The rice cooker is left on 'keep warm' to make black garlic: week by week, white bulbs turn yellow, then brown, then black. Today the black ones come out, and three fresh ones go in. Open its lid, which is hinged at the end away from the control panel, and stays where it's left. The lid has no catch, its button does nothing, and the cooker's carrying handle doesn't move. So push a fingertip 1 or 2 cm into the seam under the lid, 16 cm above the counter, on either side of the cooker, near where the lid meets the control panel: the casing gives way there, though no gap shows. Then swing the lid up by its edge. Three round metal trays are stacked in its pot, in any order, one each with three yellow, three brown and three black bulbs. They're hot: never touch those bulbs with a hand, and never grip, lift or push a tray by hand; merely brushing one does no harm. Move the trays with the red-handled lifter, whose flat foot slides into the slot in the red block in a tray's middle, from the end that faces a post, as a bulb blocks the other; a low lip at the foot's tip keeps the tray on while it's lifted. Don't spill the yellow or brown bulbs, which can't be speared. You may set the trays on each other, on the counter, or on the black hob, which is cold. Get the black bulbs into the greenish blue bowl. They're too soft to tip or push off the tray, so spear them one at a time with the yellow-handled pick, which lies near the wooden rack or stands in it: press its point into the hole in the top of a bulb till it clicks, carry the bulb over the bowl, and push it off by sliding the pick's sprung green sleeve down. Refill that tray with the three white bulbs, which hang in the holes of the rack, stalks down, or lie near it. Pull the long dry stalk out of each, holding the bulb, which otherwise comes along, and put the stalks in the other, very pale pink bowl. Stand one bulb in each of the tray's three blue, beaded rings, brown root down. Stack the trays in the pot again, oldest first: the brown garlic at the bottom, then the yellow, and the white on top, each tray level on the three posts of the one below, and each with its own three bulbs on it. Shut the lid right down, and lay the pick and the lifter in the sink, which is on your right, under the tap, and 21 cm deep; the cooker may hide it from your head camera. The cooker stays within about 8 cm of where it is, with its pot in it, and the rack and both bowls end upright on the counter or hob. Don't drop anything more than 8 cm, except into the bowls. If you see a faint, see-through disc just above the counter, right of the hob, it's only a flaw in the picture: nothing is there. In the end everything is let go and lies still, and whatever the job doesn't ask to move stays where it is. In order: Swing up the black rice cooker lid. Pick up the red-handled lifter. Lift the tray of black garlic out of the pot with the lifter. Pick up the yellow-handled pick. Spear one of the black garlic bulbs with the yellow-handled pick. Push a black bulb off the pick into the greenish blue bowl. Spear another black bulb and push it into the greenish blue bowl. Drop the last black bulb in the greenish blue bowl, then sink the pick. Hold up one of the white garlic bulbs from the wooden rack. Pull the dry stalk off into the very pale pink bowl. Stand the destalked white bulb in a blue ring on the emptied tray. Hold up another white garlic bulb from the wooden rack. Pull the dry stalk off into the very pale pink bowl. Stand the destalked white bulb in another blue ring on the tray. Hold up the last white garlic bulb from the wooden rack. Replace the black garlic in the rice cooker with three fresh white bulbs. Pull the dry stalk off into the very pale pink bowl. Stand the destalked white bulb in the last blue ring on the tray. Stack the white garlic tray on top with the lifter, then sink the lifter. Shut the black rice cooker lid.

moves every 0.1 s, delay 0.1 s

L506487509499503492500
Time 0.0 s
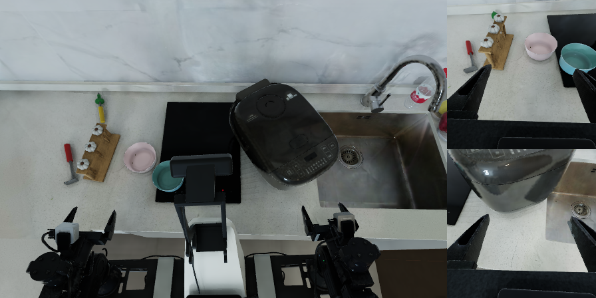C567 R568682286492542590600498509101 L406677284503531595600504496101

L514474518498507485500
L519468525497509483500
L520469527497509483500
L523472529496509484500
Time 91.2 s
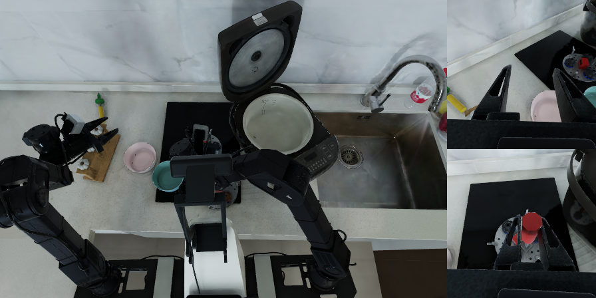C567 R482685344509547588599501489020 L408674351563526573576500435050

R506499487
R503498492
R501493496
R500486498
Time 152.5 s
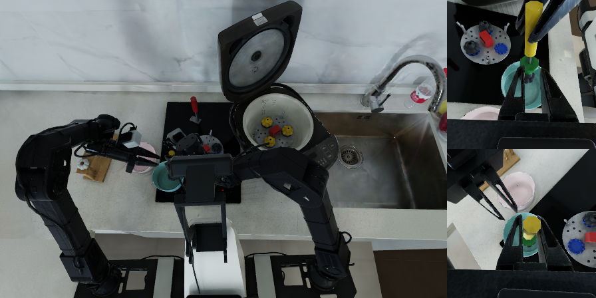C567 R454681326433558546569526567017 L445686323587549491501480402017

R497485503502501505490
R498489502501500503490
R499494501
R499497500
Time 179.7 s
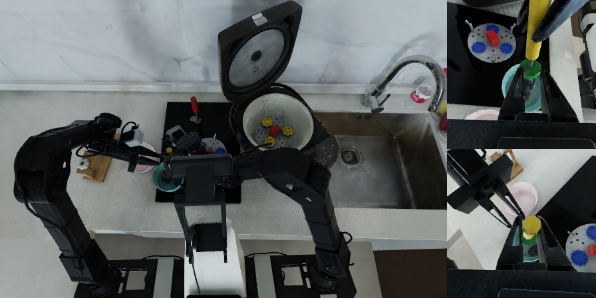C567 R453677327431554548569529567017 L448686323587549492503480402017

L523512494
L511514495
L501516495
L496519495
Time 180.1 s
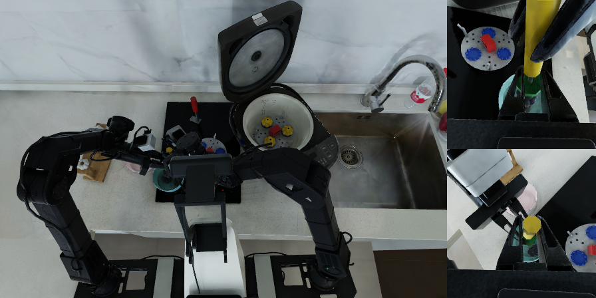C567 R453677327431554548569529567017 L455691322587549491501481402017

L495520496
L495502499
R500497501 L494486503
R500497502 L485472507
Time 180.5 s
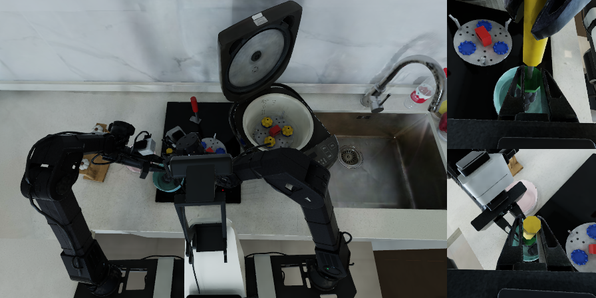C567 R453677326431555547569528567017 L453694321587549490500479402017

L474467510
L480480508
L492493505
hold
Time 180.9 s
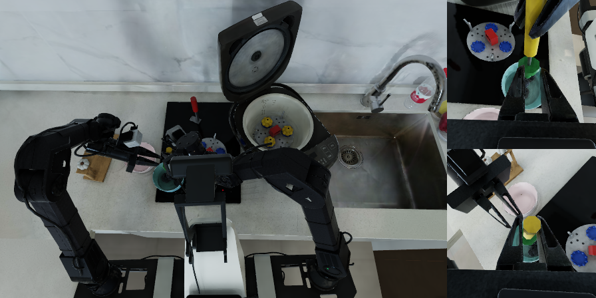C567 R453676327431554548569529567017 L446686323586550491501480402017

hold
hold
R512495507500501500490 L490500500501496501539
R523487514500502500490 L478500500501491503539
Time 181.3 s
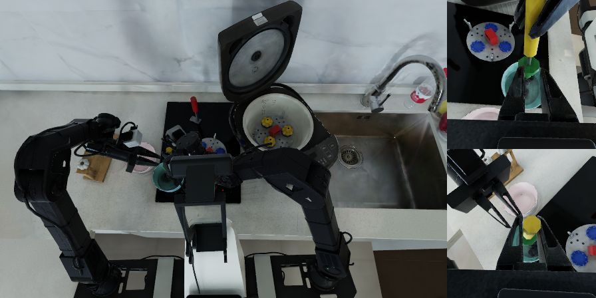C567 R453676327431554547568529567017 L446686323586550491501480402024

R531481521500504500490 L471500499500488504525
R524485516500504501490 L479500499500492503506
R524487513500503500490 L479501499500492503500
R528487512499503499490 L475502499501490503500
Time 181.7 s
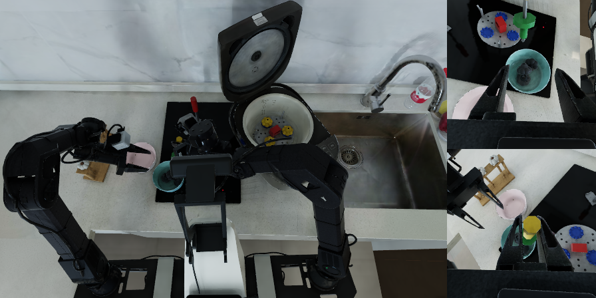C567 R462670333432553550570530564017 L437685323585553502514481403055

R534483515500504500490 L470502499501489503500
R525486512500503501490 L479501498501492502500
R525487509500503500490 L478501498500492503500
R529487507500503499490 L474501498501490503500
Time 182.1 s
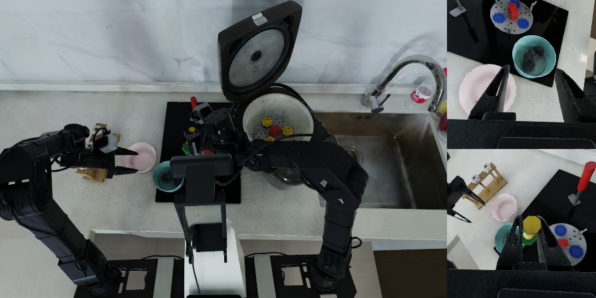C567 R472664338433553552573531562017 L428686322582556513526483405055

R535483509500504500490 L470501499500488504500
R525486507500504500490 L480501499500492503500
R526487505500504500490 L479501499501493503500
R530487503499503500490 L475501498501491503500
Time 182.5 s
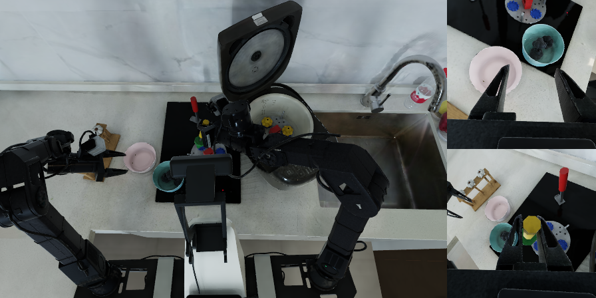C567 R482659340436553555575531558017 L418686322577559523538485409055

R537483504500504500490 L470501498500488503500
R526486504501504500490 L480501498500492502500
R525488501500503500490 L479501498500492503500
R530489498499503500490 L475501498500490503500
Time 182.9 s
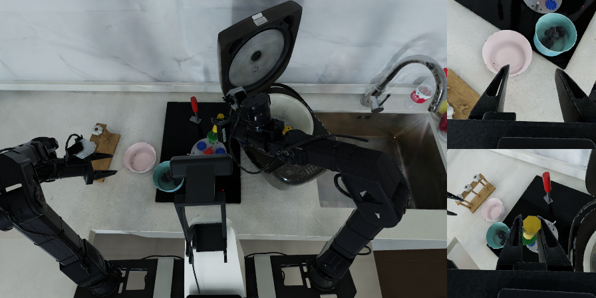C567 R492653342438553557577531555017 L409687321572562532549488414055

R537484498500505500490 L470501498500488504500
R526486499501504500490 L479501499500492503500
R525488496500503500490 L479501499500492502500
R530489493499503500490 L475501499500490503500
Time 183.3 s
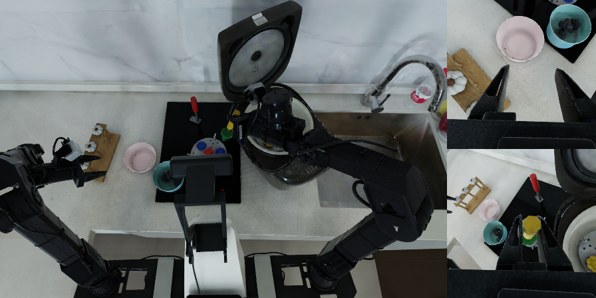C567 R503648341440553560579531552017 L400687321565565541560490421055

R536485492500505500490 L470502499500488504500
R526487495501504501490 L479502499500492502500
R524490491501503500490 L479502498500492502500
R529492486500504499490 L474502498500490503500
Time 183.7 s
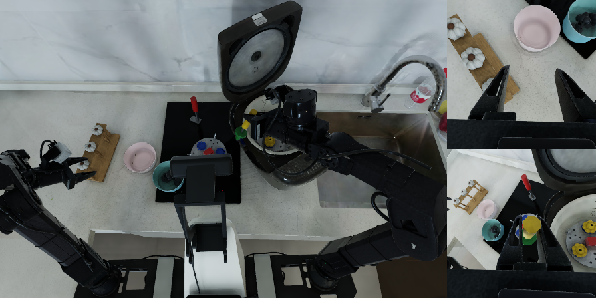C567 R514643339442553562581532549017 L391687320556567548570493429055

R534487484500505500490 L469502498500488503500
R524489489501504501490 L479503499500492502500
R524492489500506500490 L479503499500492502500
R529495486499508500490 L474503498500490503500
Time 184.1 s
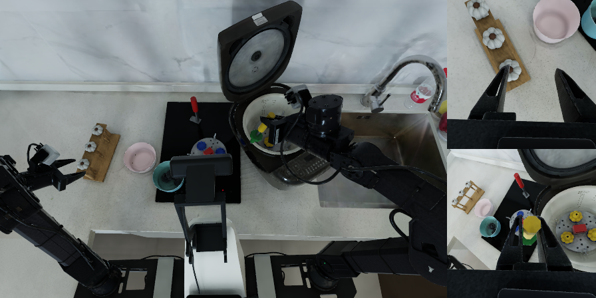C567 R524639334445552565584532545017 L381688320547569555578496438055

R535493483500509500490 L469503497500488504500
R525494488500507500490 L479503498500492502500
R527497491499510501490 L491502498500496501500
R533498492498513501490 L498502499
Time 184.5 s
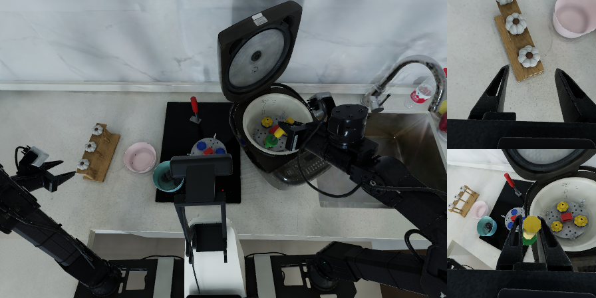C567 R535636330452552570588533535017 L372688319538570561585500447055

R533497492499513500490
R534497496499515501490
R537500498497518502490
R528502499498514500490
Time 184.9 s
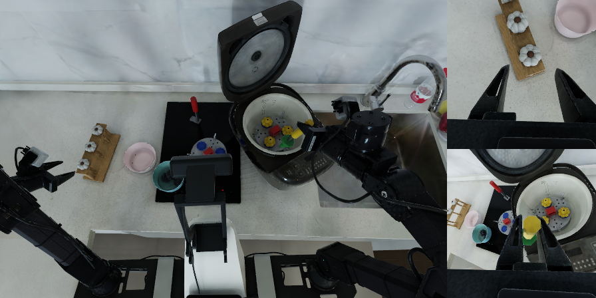C567 R547635328464553577592536518017 L372688319538570561585500448055

R527502501498514500490
R532502503498518501490
R538503505497522501490
R536502506497521501490
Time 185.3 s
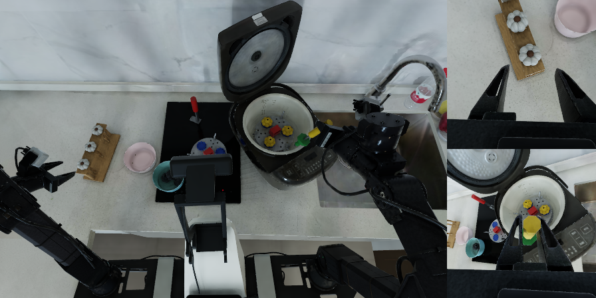C567 R559636329481556581592538495017 L372688319538570561585499448055

R536502505498521501490
R536503503498520502490
R536502499499520502490
R538500497500522501490
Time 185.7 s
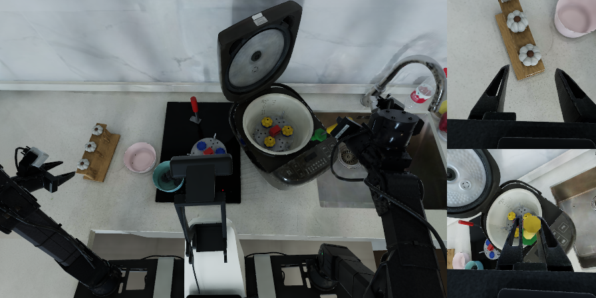C567 R573636331502557582586540470017 L372688319537570561585499448055

R536499494501521502490
R536499493501521502490
R536499490501522502490
R535498489501521502490
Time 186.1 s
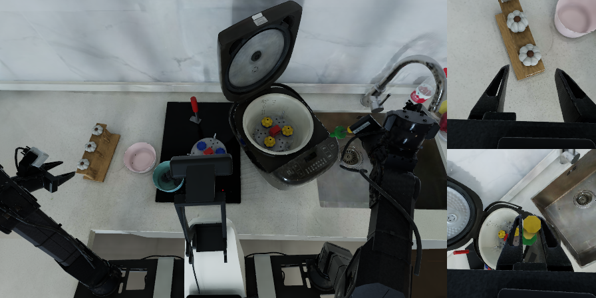C567 R586636329523557579573544447017 L372688319537570561585499448055

R534497487502521501490
R534496485503521501490
R533495483504520501490
R533495482504521501490
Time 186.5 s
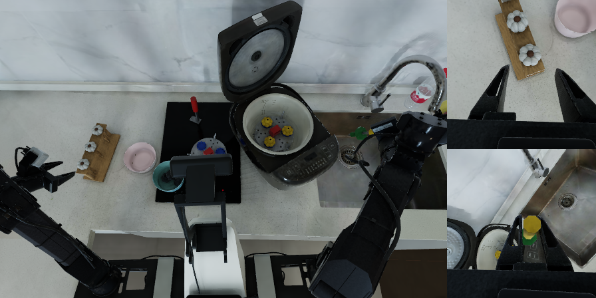C567 R599634324543555572554548431017 L372688319537570561585499448055

R532495480504521501490
R530494479504520501490
R528493476505521501490
R526493475506521501490
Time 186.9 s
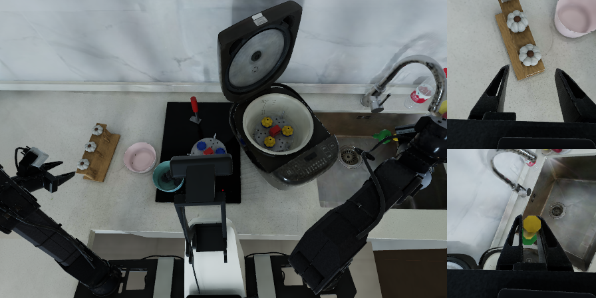C567 R611631317560551561533554423017 L372688319537570561585499448055

R523493475506518500490
R519494478505515500490
R516495481504514500490
R510498489502508500490
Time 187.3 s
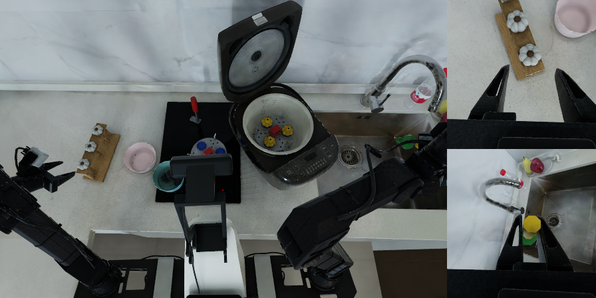C567 R619628309572547550514561422017 L372688319537570561585499448055

R507498490501506500490
R506498489502507500490
R506498489503507500490
R504498490502505500490
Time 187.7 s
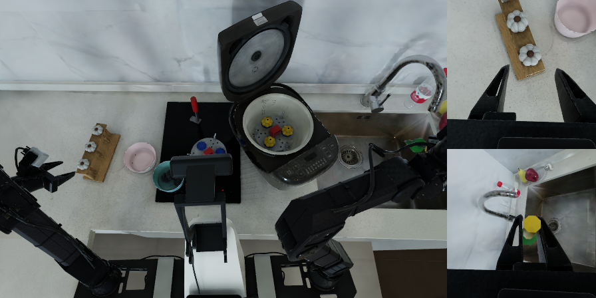C567 R622627305577546545507563423017 L372688319537570561585499448055

R504499491502505500490
R504499491502505499490
R504499491501505500490
R503498492501505500490
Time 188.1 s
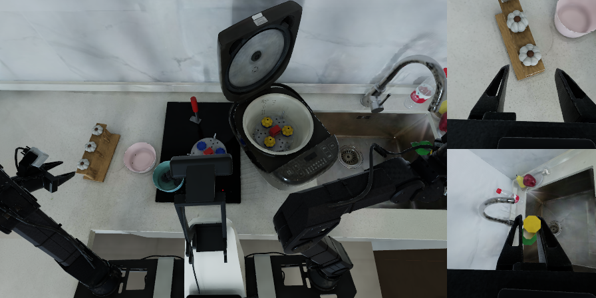C567 R623627302579545542503565424017 L372688319537570561585499448055

R502499495501503500490
R501500498
R501501498
hold
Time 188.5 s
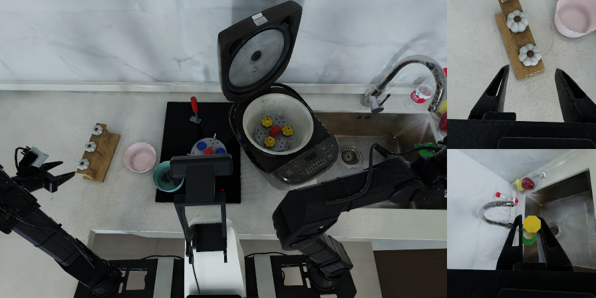C567 R624626301580544540501566425017 L372688319537570561585499448055

R507497486504508499490
R514493474508515499490 L499500500500501500500
R520494468509518500490
R524495468509518501490
